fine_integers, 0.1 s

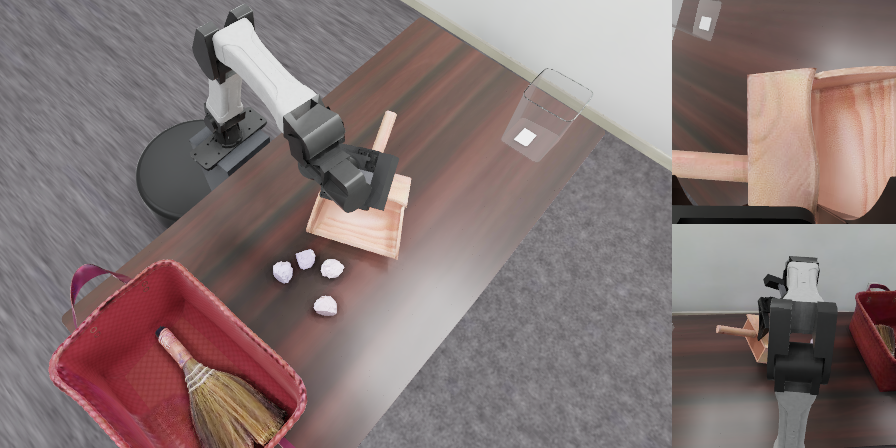R 356 36 164, 18 57 -80, 35 -80 -50, 53. Camera 676 -361 959, -30 34 -89, 74 67 1
35628,3607,16381,-25064,-3858,-3685,5274

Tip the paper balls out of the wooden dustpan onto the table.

35115,4273,16548,-25222,-7180,-3573,1259
